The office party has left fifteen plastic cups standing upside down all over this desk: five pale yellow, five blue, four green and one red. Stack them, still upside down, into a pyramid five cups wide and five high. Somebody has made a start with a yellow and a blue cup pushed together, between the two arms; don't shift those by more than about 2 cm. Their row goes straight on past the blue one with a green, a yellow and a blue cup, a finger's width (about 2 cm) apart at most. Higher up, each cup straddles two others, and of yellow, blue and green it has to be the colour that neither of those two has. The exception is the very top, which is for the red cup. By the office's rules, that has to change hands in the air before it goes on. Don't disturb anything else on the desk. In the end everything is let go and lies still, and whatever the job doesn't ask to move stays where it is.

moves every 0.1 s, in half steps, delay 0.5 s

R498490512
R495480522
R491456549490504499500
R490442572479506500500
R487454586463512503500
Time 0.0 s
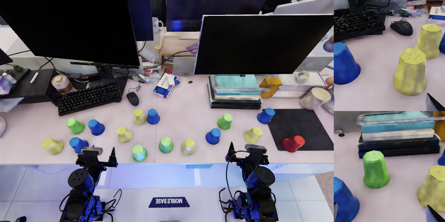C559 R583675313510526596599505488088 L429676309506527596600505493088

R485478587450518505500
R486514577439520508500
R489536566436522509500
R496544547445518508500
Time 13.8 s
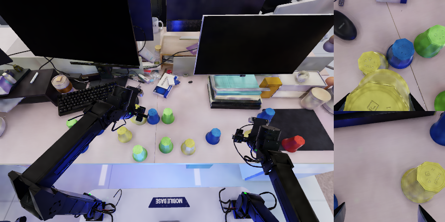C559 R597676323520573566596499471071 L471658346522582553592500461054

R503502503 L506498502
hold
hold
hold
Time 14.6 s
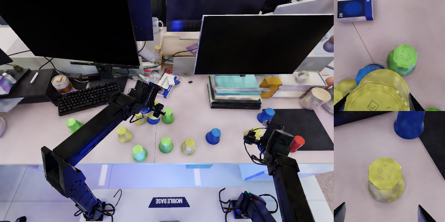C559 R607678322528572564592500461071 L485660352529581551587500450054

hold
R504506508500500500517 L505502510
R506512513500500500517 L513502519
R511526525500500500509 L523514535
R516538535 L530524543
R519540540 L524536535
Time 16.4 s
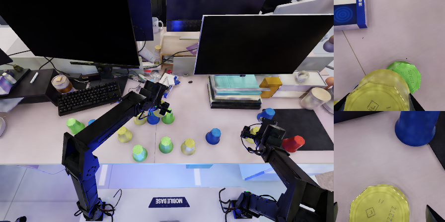C559 R612691333527572564592499462087 L491670360529581550586500449054

L499504502
L498504499
hold
hold
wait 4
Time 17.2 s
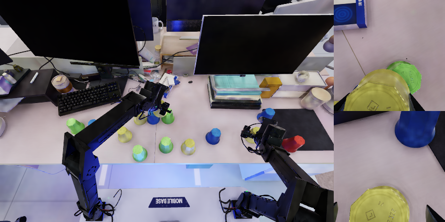C559 R612691334527572564592499462087 L491671360529582550586500449054

hold
R500502500500502500460 L499498502502500501518
R500502500500502500460 L499498502502500501518
R501500498500500500467 L499498502500500500513
R500500500500500500485
R498500499500500500487
R498500499500500500487
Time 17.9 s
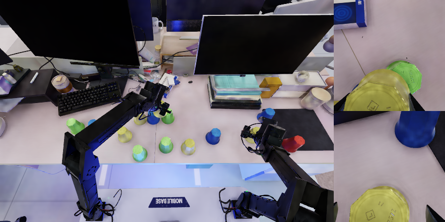C559 R612691334527572564592499462080 L491671360529581550586500449056

R498500499500500500487
R498488499 L495490490
R498476499 L490478484
R491450501500496500490 L482458471
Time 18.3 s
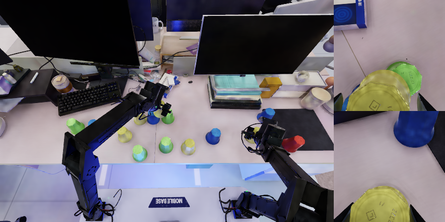C559 R612691334528572564592499461053 L491671360529581550586500449071

R480432502500494500490 L474446462
R451426509500482500490 L450458453502490501500
R424432514497472501490 L427476445503482499500
R407444516496464501490 L403498444503470499500
R400452518496460501490 L389506448505464497500
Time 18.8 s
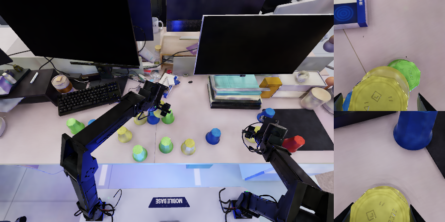C559 R612688334528572564592499461053 L490668359529581550586500449071

R395464519496458501490 L384516448507462498500
R395468521497458501490 L384518448509460497500
R392478522498458499490 L386518449509460499500
R390486522498458499490 L384518448509460499500
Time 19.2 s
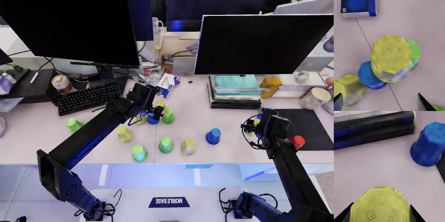C559 R600672338518570569597499476053 L477661347525581553590500457071

R390496522498456499490 L384520448509460499500
R393502520498456499490 L382522448506462500500
R391512520500456500490 L384522448506462500500
R390518522502456501490 L385522445506462500500
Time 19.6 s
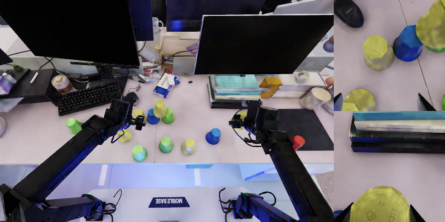C559 R583665342501571570600499499053 L458664336514578560597501477071

R392526524502458501490 L385522445508462502500
R394530523504458501490 L385524445506464502500
R401536521504462501490 L391526446506468502500
R407536521504464501490 L396524450506470502500
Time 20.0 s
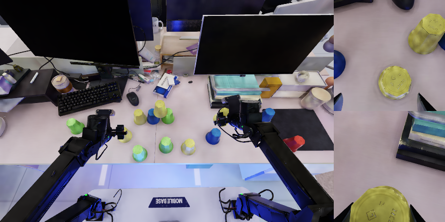C559 R562665345483572567597499526053 L435667325498575566600500502071

R425532518504472501490 L415524464503476503500
R440526517504478501490 L430522477503482503500
R459514516504486501490 L454520494504492501500
R471506512504490501490 L472518504502496501500
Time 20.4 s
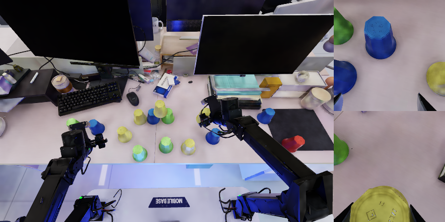C559 R543672349466573559586500550053 L413671314480572566596500529071

R483500507504494501490 L489510507
R491496501 L496504505
R494496500
R494496500
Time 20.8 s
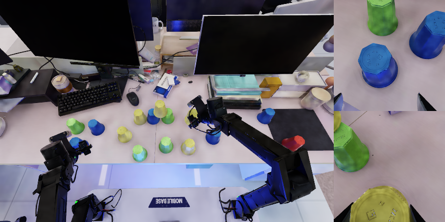C559 R530680353457573553577499564053 L396676306467570563589501546071

R494494498
R494496498
R494496498
R494496498
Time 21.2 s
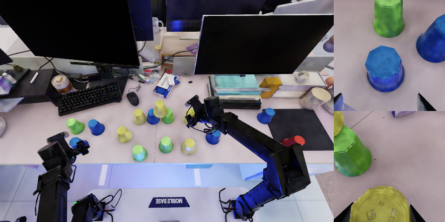C559 R528681354456572553576499565053 L394677307467570563589501546071

R494496498
R494496498
R496496499
hold
hold
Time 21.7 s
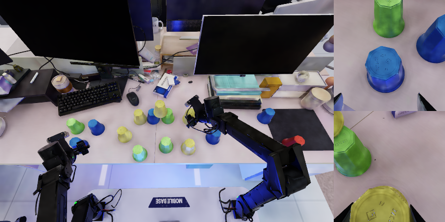C559 R528680354456572553576499565053 L394677307467570563589501546071

hold
R491500508 L496506505500500500517
R484502518 L494512511500500500517
R471512531 L488526525502500501509
R466520542 L482536536
